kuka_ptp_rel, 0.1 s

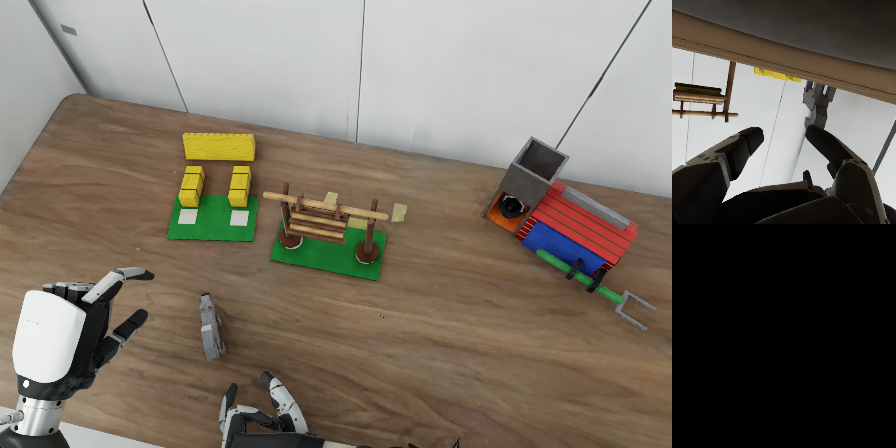R joints -27 -24 79 -15 -151 2 -9, 269 104 54, 86 50 -9, -50 83 -24, 35, tips -9 127 179, -7 183 173, -12 129 110, -34 125 105, -51 127 109. L joints 24 21 4 -42 55 4 2, 327 247 165, 64 -48 -60, 64 -11 76, 47, tips 55 122 171, 51 190 164, 41 132 105, 62 129 97, 78 128 96. Camera 169 -42 764, 46 10 -88, 22 -98 0

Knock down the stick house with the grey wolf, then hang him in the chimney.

R: PTP_REL {A1 -0.38, A2 0.95, A3 0.56, A4 1.36, A5 -0.38, A6 1.02, A7 -0.33}
R: GRIP(41.9)
L: GRIP(49.0)
